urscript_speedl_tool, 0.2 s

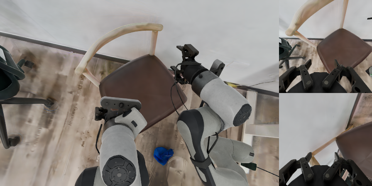R 147 662 283, -39 57 73, -15 74 -66, 88. L -95 667 72, -14 87 48, 98 20 -7, 88. Camera 1295, 0 98 19, 100 0 0

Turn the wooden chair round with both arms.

speedl(in_tool([-0.139, -0.093, 0.003, 0.17, -0.01, -0.26]), a=5) # right
rq_move(0) # right
speedl(in_tool([0.143, -0.230, -0.023, -0.19, 0.40, 0.46]), a=5) # left
rq_move(0) # left
